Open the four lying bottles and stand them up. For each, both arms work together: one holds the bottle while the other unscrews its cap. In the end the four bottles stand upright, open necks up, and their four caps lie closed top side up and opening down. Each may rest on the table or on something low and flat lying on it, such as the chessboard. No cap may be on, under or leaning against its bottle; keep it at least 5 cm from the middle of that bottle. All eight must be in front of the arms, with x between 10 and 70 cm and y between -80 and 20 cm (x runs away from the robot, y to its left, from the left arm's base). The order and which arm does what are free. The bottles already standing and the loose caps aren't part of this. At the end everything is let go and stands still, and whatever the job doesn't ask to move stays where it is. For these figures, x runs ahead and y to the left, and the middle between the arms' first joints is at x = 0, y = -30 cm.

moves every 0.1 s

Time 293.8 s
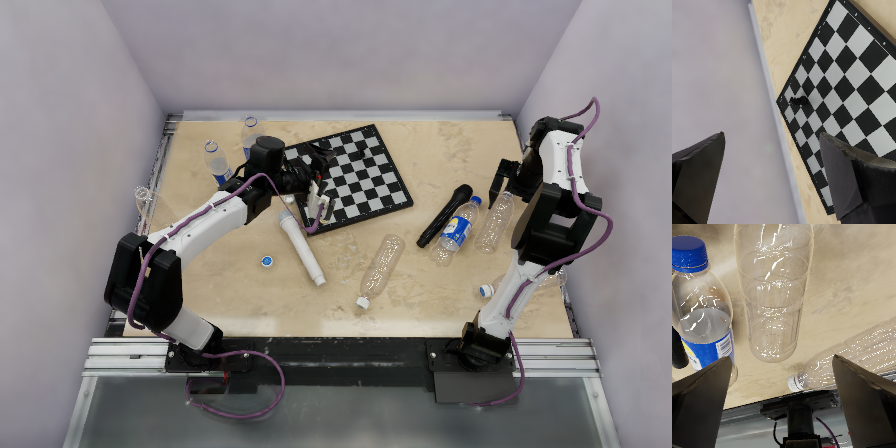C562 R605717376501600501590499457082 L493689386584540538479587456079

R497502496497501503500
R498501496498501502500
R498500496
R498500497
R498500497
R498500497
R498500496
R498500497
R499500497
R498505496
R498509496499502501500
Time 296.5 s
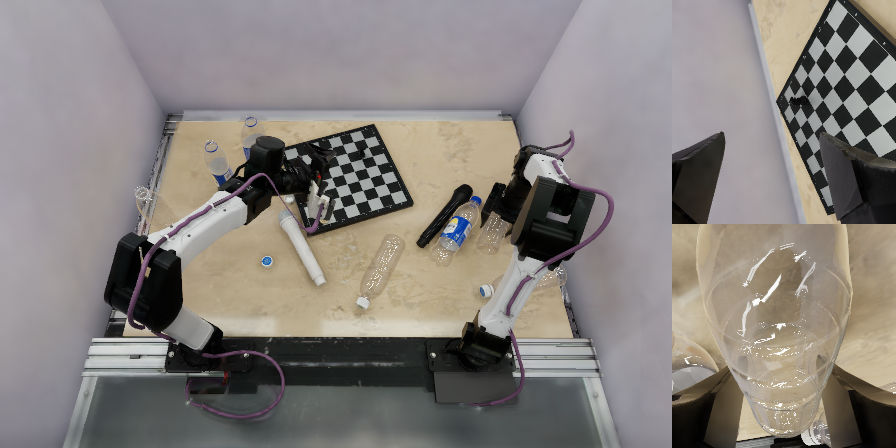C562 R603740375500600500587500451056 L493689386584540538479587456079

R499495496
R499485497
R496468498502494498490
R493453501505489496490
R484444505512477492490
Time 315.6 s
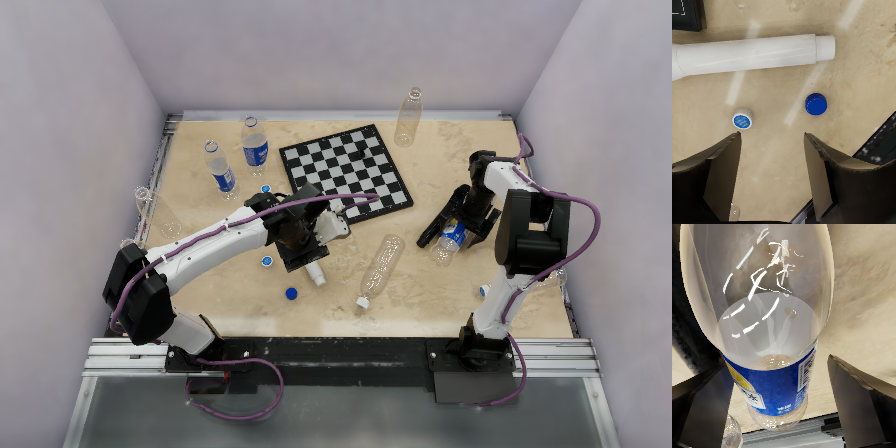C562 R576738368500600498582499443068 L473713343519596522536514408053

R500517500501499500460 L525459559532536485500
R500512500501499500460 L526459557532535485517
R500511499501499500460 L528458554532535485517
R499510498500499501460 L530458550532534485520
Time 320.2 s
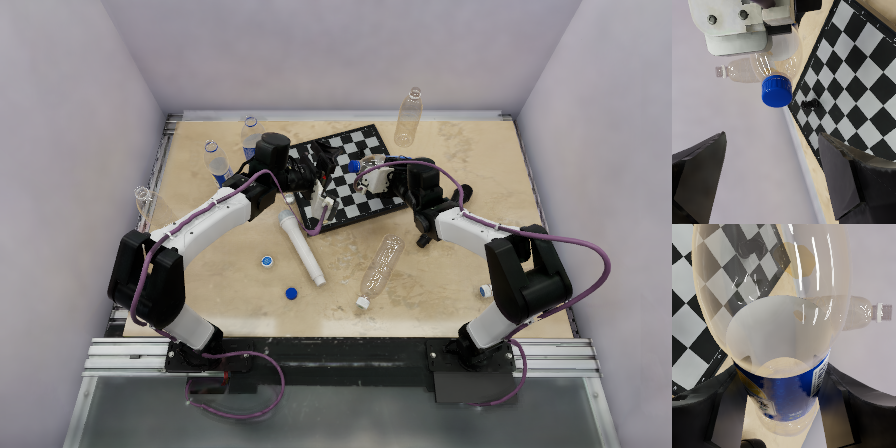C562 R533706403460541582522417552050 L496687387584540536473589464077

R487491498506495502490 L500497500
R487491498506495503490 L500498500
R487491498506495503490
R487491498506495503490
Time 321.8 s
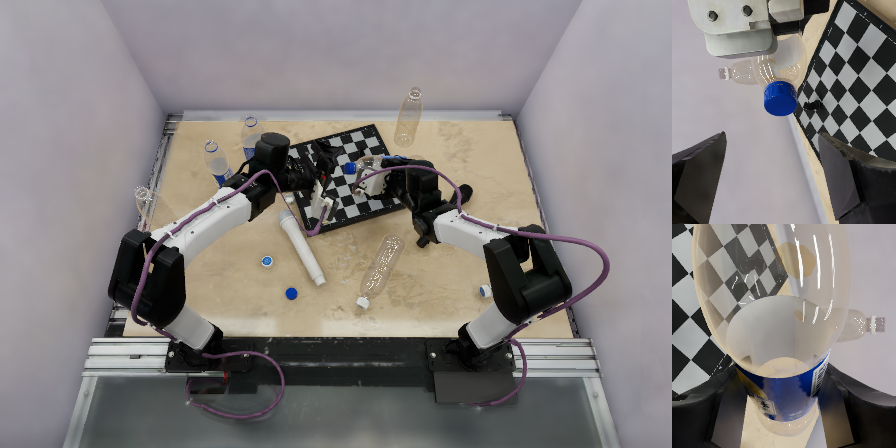C562 R530705403456537582522416550050 L496688387585540535473589464077

R505505499498502499490 L528521509496505502500
R504504499 L532515510497505501500
R504504500 L533504509500505500500
R504503500 L525492506502504499500
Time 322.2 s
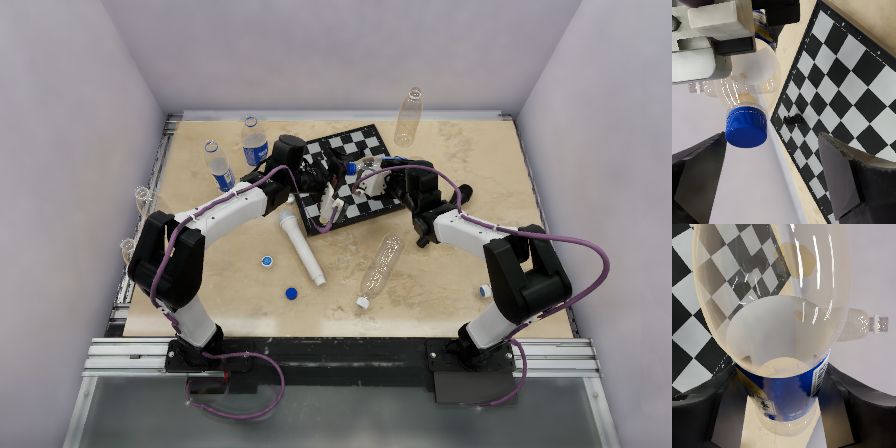C562 R530706402456538581521417551050 L502697390584545530468586459077

R503502500 L518487505503503498500
R503502500 L512487504503502498460
R503502500 L511489503503502499460
R503502500 L511490503502502499460
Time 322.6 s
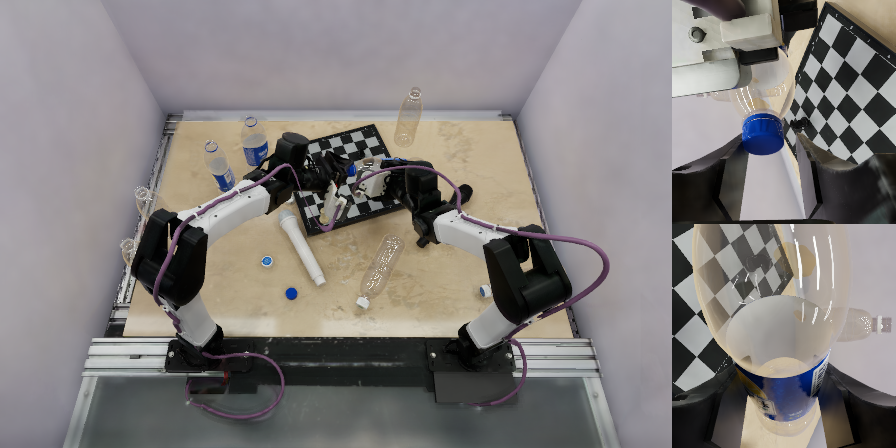C562 R530707402456539581521417552050 L504696391585544530469587461037

R503499501 L510492502501502499461
R503499502 L509493501501501499466
R503498502 L509495501501501499472
R503498502 L509495501501501499472
R503498502 L509495501501502499472
R503498502 L509495501
R503498502 L509495500
R503498502 L509495500
R503498502 L509495501
R502498502 L509494501480492493490
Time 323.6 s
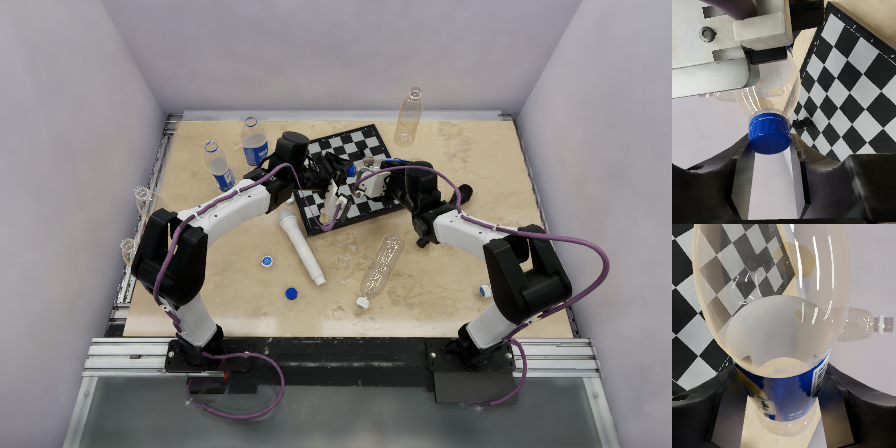C562 R530707402456540581521417552050 L504695391585544530469587461029

R501498501 L509493501459481486490
R500498501 L508492502440473480490
R500498501 L507492501430467476490
L506492501426465475490
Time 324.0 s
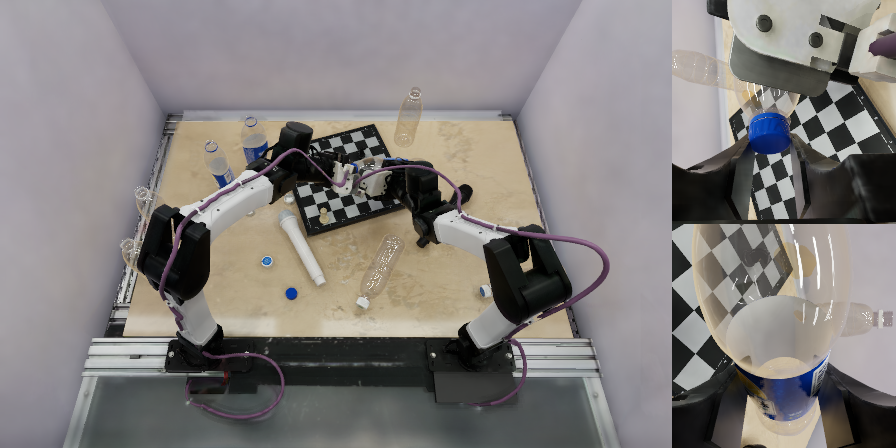C562 R531707402458539582522417551050 L505695391585545529495560420029

R498499500 L506491500424464473490
R497499500 L505491500423463473490
R496499499 L504490501422462473490
R497500499 L503490502422462474490
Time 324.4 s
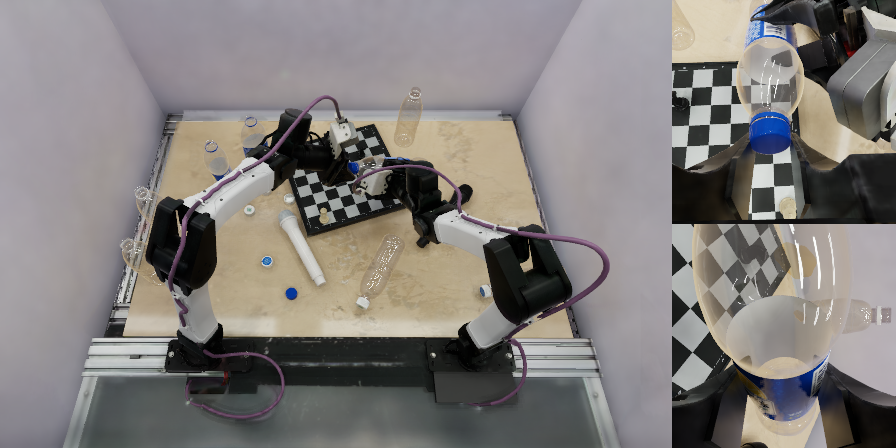C562 R532707403460539583523417551050 L506695390586544527534490407029

R496499499 L502491504422462474490
R495500499500497500490 L499489503444472481490
R494500499500496500490 L496488502465482488490
R494498499500496500490 L490485501483490494490
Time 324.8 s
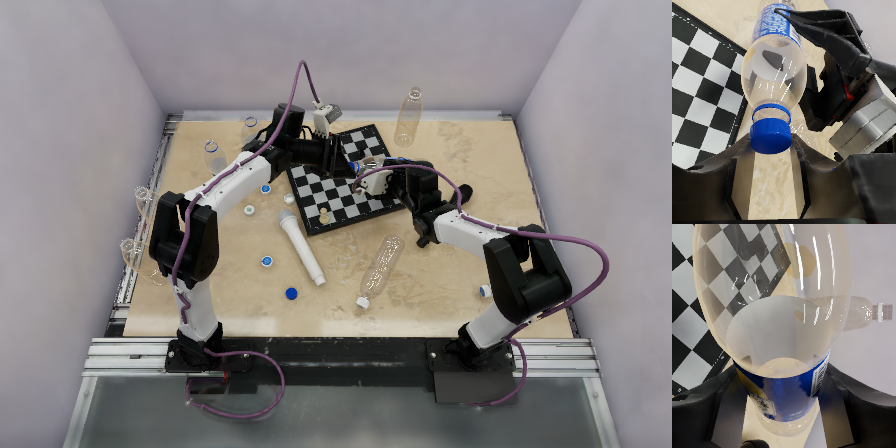C562 R532707403460540583523417551050 L505694389586543526549440437029

R494498499500496500490 L486484500492494496490
R494498499500496500490 L484483500497496498490
R494498499500496500490 L485481497
R494498499500496500490 L491482493
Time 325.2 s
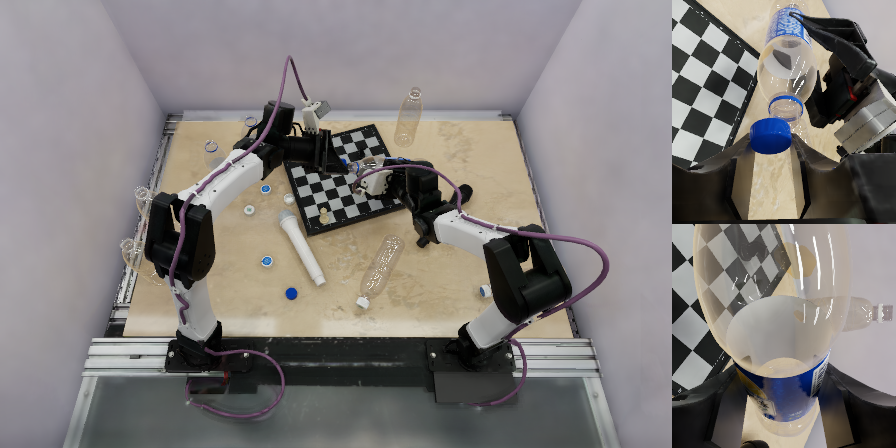C562 R532707403460540583523417551050 L500693391585544529552436443029

R495498499500497500490 L497485492
R496498499 L500488493
R497498500 L500491494
R498498500 L500491494
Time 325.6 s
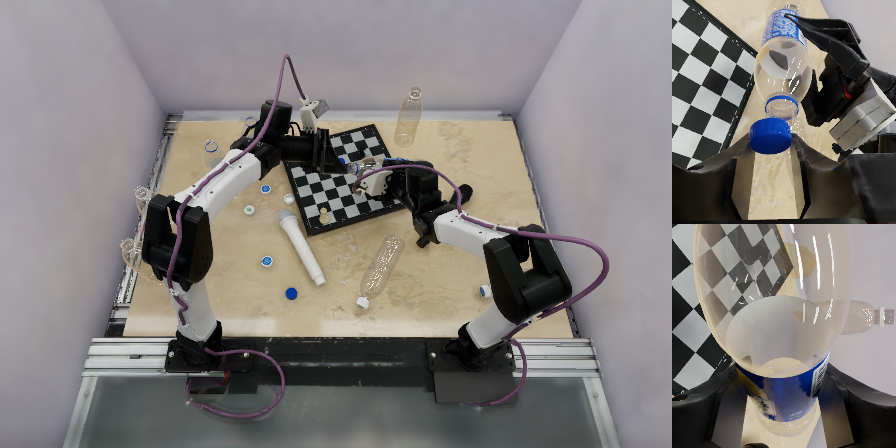C562 R531707402459540582523417552050 L499692390585544529552436443029

R498497500 L501490495
R498498500 L501490495
R498497500 L501490495
R498497500 L501490495
R498498500 L501490495
R498498500 L501490495
R498497500 L501490495
R498497500 L501490495
R498497500 L501490495
R498497500 L501492496
R498497500 L501495498
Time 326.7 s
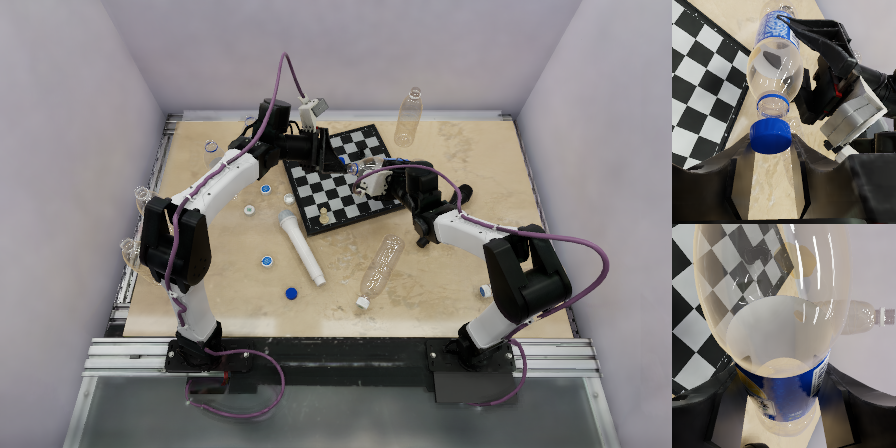C562 R531707402459540582522417552050 L499689389586542529551436442029

R498497500
R498497500
R498497501
R498496501
R498496501
R498496501
R498496501
R498496501
R498496501
R504496506501501504490 L494501498499499502490
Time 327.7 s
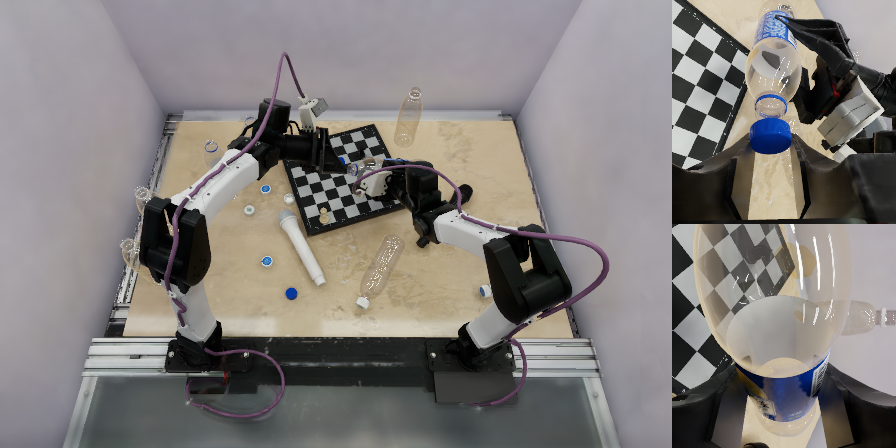C562 R531708402458540581522417552050 L499689389586543528551436442029

R510495510501503507490 L487502496498498505490
R526493523500508517490 L469509490495494511490
R540492535500513526490 L453513486494491518490
R557490548500518536490 L434524480492489526490
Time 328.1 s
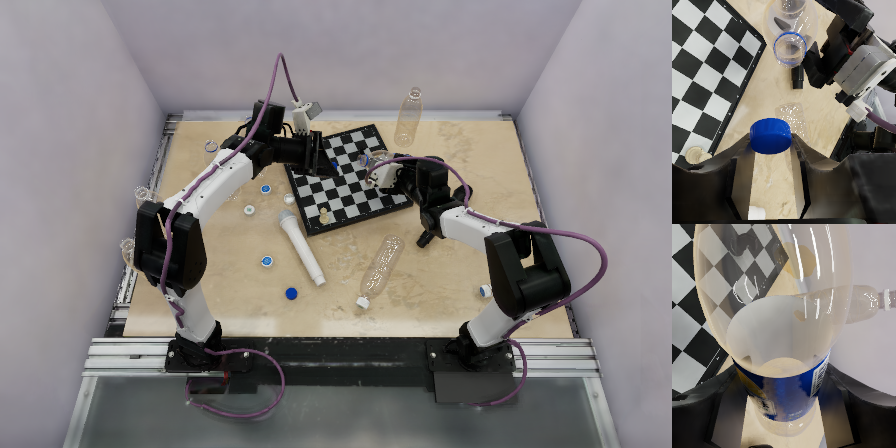C562 R539708408460537584536422551050 L492690386581551529558437449029

R563488553501520543490 L424538473489488532490
R564486554503520548490 L419554467485489536490
R563483554505519551490 L417565463482490538490
R561486551506517553490 L417569462480492540490
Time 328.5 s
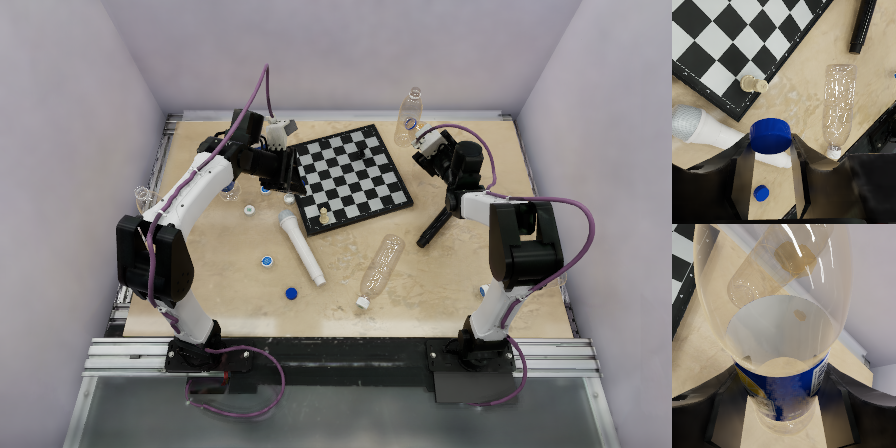C562 R562708425470523592575446538050 L472701378560575529579450464029

R559490549506516554490 L417568462480493540490
R549499540506514550490 L420567463480495541490
R539506532506511545490 L422568464479496541490
R523512519506507534490 L431568468479497538490
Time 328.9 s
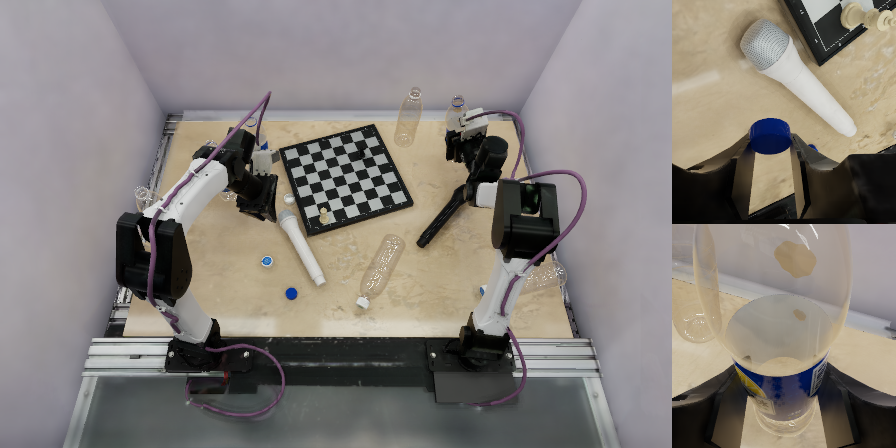C562 R578711437479511597595480523050 L454716369534592518593471476029

R513514512506505525490 L438569472479498536490
R505512506506502515490 L452562478483499529490
R504508504506502509490 L464553483488500522490
R505503503506501505490 L475540490494501515490
